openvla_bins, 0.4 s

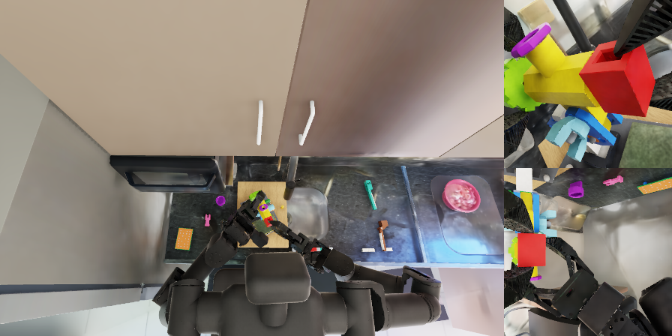R 81 229 1133, -81 -54 23, 1 -42 -91, 40. L 18 118 1183, 29 -45 84, -67 53 52, 66. Camera 1347, 1 -38 -92

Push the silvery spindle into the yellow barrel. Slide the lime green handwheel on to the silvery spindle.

128 127 127 128 128 128 0 128 129 128 128 128 128 67
